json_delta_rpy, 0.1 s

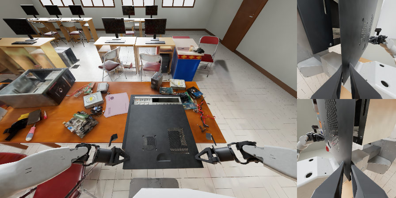R 253 -198 210, -2 83 -55, -1 -55 -83, 17. L 248 174 209, 1 -84 -55, 3 -55 84, 18. Base. Head 0 50. Camera 158 62 784, 65 0 -76, 1 -100 0

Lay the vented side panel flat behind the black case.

{"right": {"position": {"x": 7.8, "y": 0.2, "z": 7.9}, "rotation": {"roll": 0.2, "pitch": 0.0, "yaw": -0.2}, "grip": 0.11}, "left": {"position": {"x": 8.4, "y": 0.3, "z": 8.3}, "rotation": {"roll": 0.0, "pitch": -0.1, "yaw": -0.1}, "grip": 0.12}}
